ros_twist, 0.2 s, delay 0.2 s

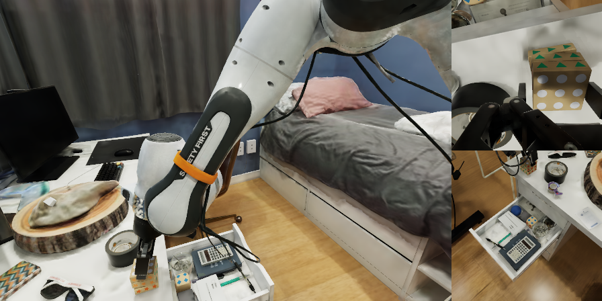R 447 469 58, 8 25 -96, -96 28 -1, 67. Camera -15 442 526, 85 -38 -37, -42 -91 -3

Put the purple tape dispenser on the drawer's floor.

twist: {linear: {x: 0.169, y: -0.019, z: 0.052}, angular: {x: -0.11, y: -0.01, z: 1.31}}
gripper: {position: 0.067}
